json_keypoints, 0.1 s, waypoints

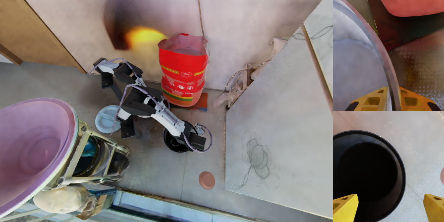R 288 -471 255, 33 4 -94, 13 -99 0, 73. L 232 -105 115, 33 40 -85, 55 -81 -17, 7. Camera 103 -595 1050, 17 41 -90, 88 -47 -5
{"right": {"points": [248.3, -476.3, 368.4, 282.1, -425.1, 255.3, 294.5, -517.2, 255.5]}, "left": {"points": [193.3, -153.4, 217.4, 239.8, -115.7, 112.6, 225.0, -93.9, 117.2]}}

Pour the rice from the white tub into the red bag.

{"right": {"points": [249.1, -476.4, 368.3, 282.0, -425.4, 254.8, 295.5, -517.8, 255.6]}, "left": {"points": [189.7, -143.6, 200.9, 232.9, -97.7, 98.3, 221.9, -81.6, 102.9]}}
